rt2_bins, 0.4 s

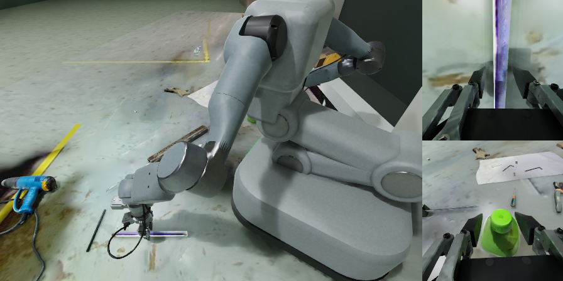R 244 -504 202, 79 -18 -59, -22 -97 0, 54. L 242 512 16, 0 0 -100, 56 -83 0, 43. Camera -209 740 877, 42 -65 -63, -84 -55 0

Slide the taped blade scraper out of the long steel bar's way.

0 129 128 128 128 127 128 116 128 128 128 128 127 128 145
